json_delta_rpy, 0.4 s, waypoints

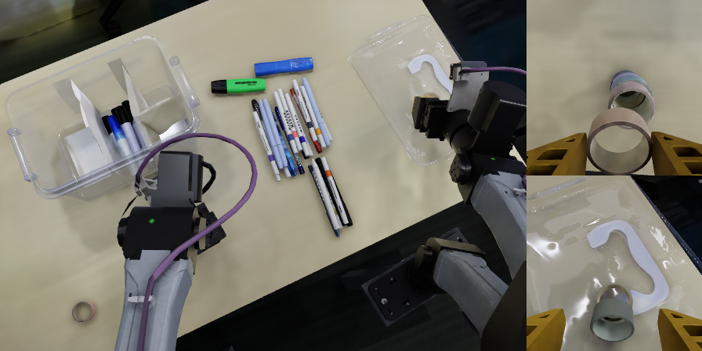R 246 -416 77, 65 -39 -65, -51 -86 2, 57. L 257 89 106, 13 1 -99, 0 -100 -1, 37. Camera 129 27 830, 21 -12 -97, -50 -86 0

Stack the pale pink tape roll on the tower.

{"right": {"position": {"x": 8.1, "y": -6.1, "z": 4.6}, "rotation": {"roll": -6.1, "pitch": -6.9, "yaw": -1.5}, "grip": 0.60}, "left": {"position": {"x": 4.7, "y": -7.1, "z": -4.6}, "rotation": {"roll": -0.5, "pitch": -0.6, "yaw": 0.5}, "grip": 0.00}}
